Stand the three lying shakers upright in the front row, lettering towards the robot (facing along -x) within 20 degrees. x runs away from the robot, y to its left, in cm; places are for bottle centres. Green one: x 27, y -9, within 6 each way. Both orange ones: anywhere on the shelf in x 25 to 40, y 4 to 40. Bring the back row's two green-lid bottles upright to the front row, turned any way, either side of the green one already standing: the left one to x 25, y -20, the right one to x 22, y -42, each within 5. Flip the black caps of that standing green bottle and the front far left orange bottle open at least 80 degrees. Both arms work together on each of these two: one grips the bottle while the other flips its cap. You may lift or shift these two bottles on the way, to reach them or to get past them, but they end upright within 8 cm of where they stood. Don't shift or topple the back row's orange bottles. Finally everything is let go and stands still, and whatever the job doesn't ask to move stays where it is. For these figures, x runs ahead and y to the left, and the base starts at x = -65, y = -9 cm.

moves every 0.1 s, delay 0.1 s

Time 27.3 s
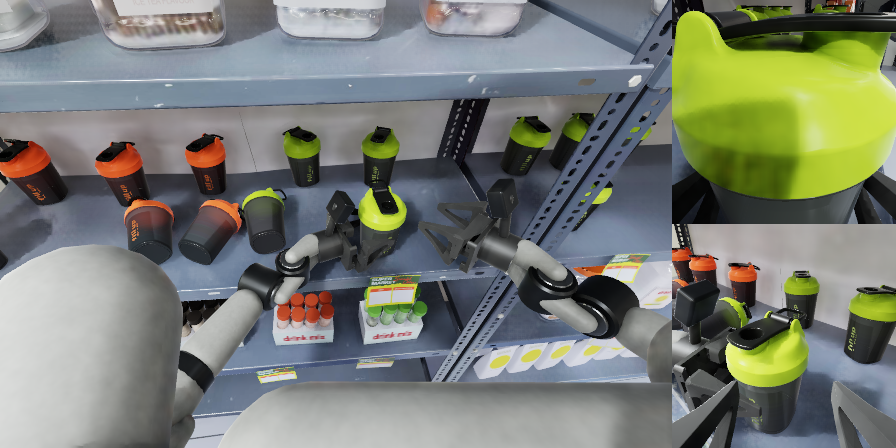C545 R541599352427508568568500574058e618573245 L526619363591505542542500409075e445599262

L503490502501492499490
L503493501501487499490
L503500500499484500490
L504500499499482499490
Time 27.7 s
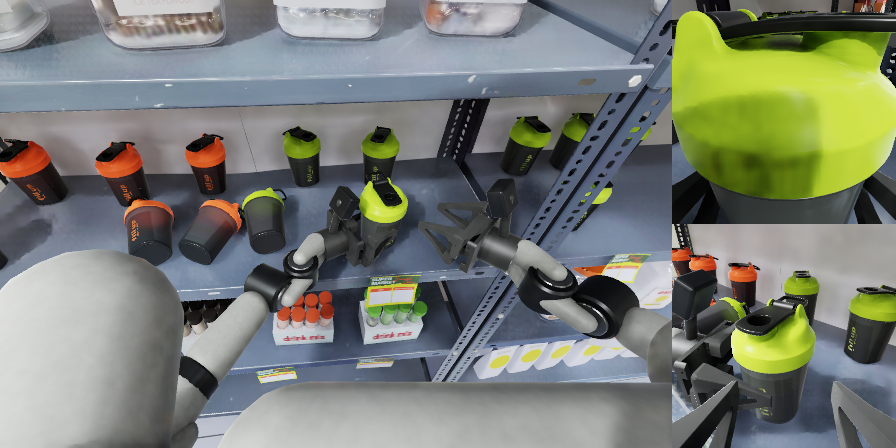C545 R541599352427508568568500574058e618573245 L526616365582505557557500418075e446601259

L504496501500481499490
L504496501501481499490
L503497501501481499490
L503498502500482499490
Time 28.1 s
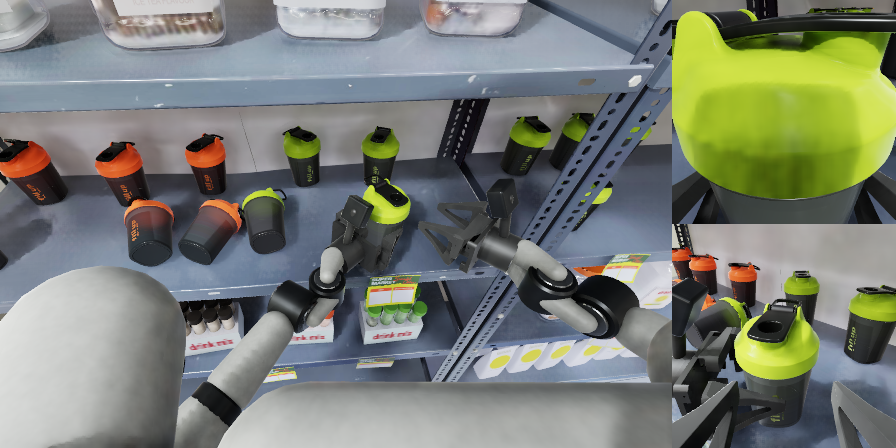C545 R541599352427508568568500574058e618573245 L526617366563505578578501437075e453605254

L504497502500483498490
L503498502501487498490
L502502501500491499490
L500505501500495500490e519505490
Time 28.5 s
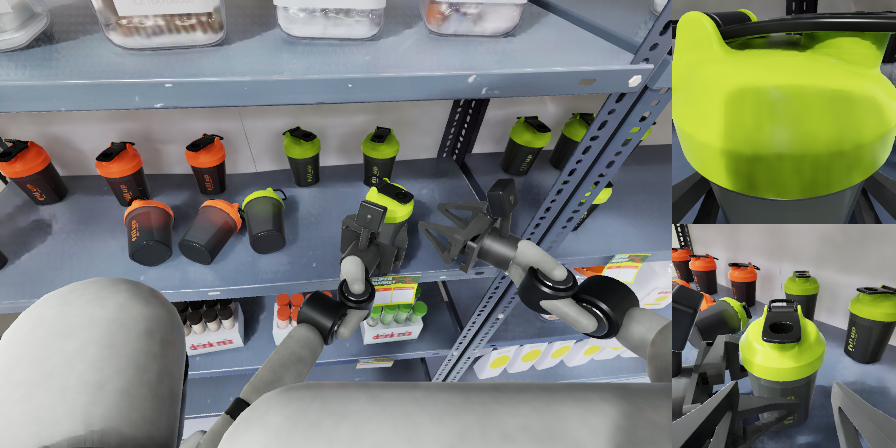C545 R541599352427508568568500574058e618573245 L527617367547505588588500453075e461608251

L502503500e518505489
hold
hold
L498498501
